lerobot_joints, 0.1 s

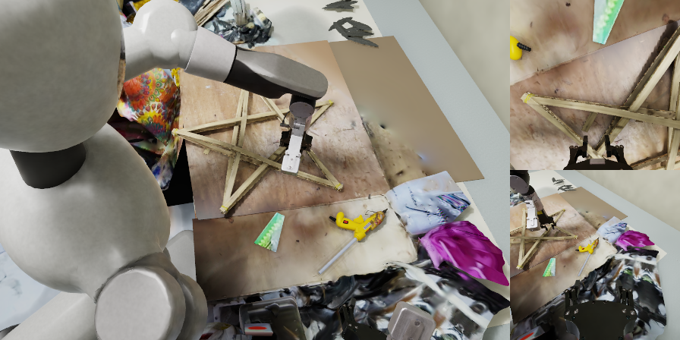R joints -71 31 82 -127 49 35 55, 252 -425 283, 74 31 -60, 39 -92 0, 69. L joints -90 -7 127 -43 -19 -6 -64, 513 1 62, 6 5 -100, -60 80 0, 34. Camera 51 -349 911, 33 38 -87, 75 -66 0
{"right_j1.pos": -71.2, "right_j2.pos": 31.4, "right_j3.pos": 82.3, "right_j4.pos": -127.1, "right_j5.pos": 49.3, "right_j6.pos": 35.0, "right_j7.pos": 54.7, "right_grip.pos": 100, "left_j1.pos": -89.8, "left_j2.pos": -6.6, "left_j3.pos": 127.0, "left_j4.pos": -42.6, "left_j5.pos": -18.6, "left_j6.pos": -5.6, "left_j7.pos": -64.5, "left_grip.pos": 49}

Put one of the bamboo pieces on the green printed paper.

{"right_j1.pos": -71.2, "right_j2.pos": 31.4, "right_j3.pos": 82.3, "right_j4.pos": -127.1, "right_j5.pos": 49.3, "right_j6.pos": 35.0, "right_j7.pos": 54.7, "right_grip.pos": 100, "left_j1.pos": -90.7, "left_j2.pos": -7.2, "left_j3.pos": 128.7, "left_j4.pos": -45.4, "left_j5.pos": -14.7, "left_j6.pos": -9.7, "left_j7.pos": -61.5, "left_grip.pos": 49}
